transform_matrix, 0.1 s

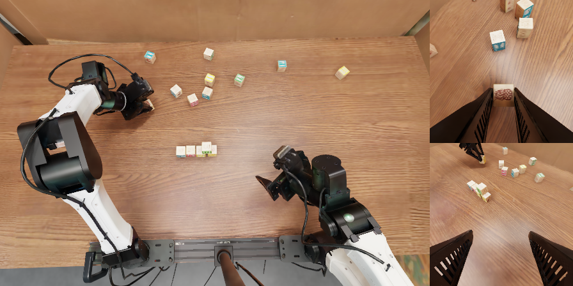R 218 -131 123, 57 51 -64, 66 -75 0, 93. L 465 255 48, 32 -52 -79, -87 -50 -2, 29. Camera 66 33 790, 32 -1 -95, -3 -100 0
right matrix: 0.482 0.663 0.573 0.218 0.425 -0.749 0.508 -0.131 0.766 -0.001 -0.643 0.123; gripper: 0.093
left matrix: 0.387 -0.866 0.317 0.465 -0.694 -0.500 -0.519 0.255 0.608 -0.019 -0.794 0.048; gripper: 0.029

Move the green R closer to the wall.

right matrix: 0.482 0.663 0.573 0.218 0.426 -0.748 0.509 -0.131 0.766 -0.001 -0.643 0.123; gripper: 0.094
left matrix: 0.403 -0.862 0.308 0.463 -0.688 -0.507 -0.518 0.255 0.603 -0.003 -0.798 0.031; gripper: 0.018
